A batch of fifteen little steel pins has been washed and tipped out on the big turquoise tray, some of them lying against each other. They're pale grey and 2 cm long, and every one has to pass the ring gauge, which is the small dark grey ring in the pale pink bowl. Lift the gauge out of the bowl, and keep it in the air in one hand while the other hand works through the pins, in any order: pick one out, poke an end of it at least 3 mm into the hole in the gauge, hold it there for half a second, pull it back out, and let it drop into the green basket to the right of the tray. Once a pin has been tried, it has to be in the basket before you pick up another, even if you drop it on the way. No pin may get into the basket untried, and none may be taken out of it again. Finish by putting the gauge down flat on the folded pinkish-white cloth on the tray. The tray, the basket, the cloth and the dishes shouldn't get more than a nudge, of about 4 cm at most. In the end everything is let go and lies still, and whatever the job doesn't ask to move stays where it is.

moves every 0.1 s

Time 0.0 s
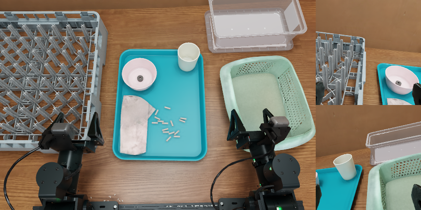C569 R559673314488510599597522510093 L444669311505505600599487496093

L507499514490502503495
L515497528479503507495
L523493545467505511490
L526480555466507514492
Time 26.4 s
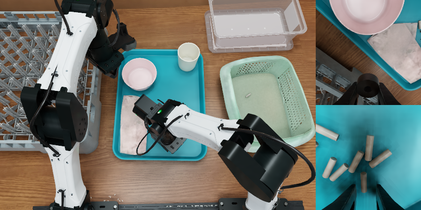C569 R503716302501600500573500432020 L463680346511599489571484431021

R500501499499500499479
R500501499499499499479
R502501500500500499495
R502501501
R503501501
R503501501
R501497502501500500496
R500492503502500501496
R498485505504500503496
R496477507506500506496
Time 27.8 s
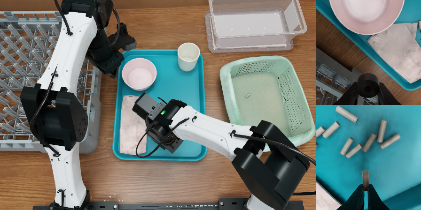C569 R498708303488599506579514440004 L463680346511599489571484431021

R482461542535465518496
R492470537537463512496
R496474538540464507496
R496473539543465504496
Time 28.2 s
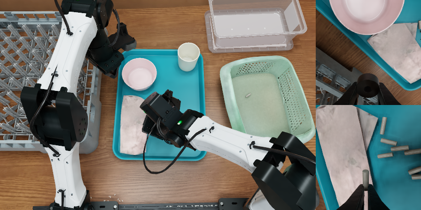C569 R490704313460586531587547483004 L463680346511599489571484431021

R495471539546468502496
R496471538548470500496
R496471538549474498496
R496473538550477496496
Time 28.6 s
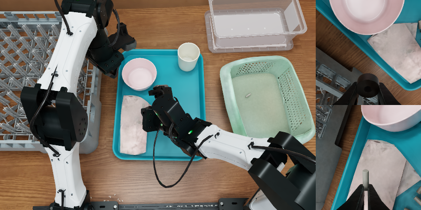C569 R484696324439559553579551534004 L463680346511599489571484431021

R495480537551481492496
R497490535550484489496
R488492538549489488496
R479492543548493489496
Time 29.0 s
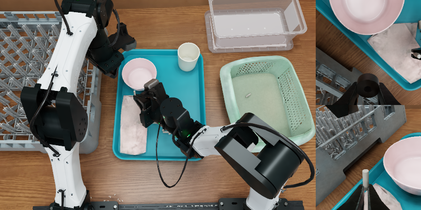C569 R478695334428529564570523568004 L463680346511599489571484431021

R468493543534497490496
R459487544522500494496
R467472535515502498496
R477466524511504500496
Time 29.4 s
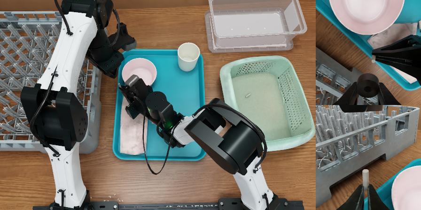C569 R466697342426522563566504575004 L463680346511599489571484431021

R491469517508505501496
R498473517507506502496
R502475517506506502496
R503476517506506502496
R503475517506506502496
